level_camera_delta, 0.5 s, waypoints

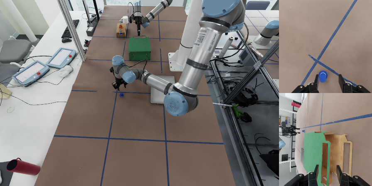R -11 887 1393, 2 60 -80, -3 80 60, 50. L -152 944 721, -2 100 4, 87 0 49, 55. Camera 1013, 0 82 58, 100 1 0

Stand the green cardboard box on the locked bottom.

R500500500500500500501 L497502474495508498499
